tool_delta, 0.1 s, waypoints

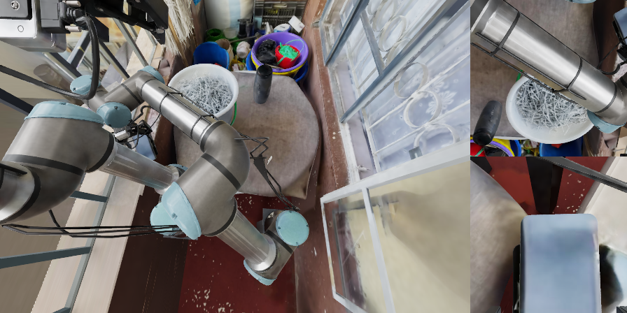R -441 708 360, 6 99 -13, -89 0 -45, 88. L -168 192 292, 1 88 47, -100 -2 6, 88. Camera 907, -3 93 38, 100 3 0

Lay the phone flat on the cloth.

R498503507499499500500
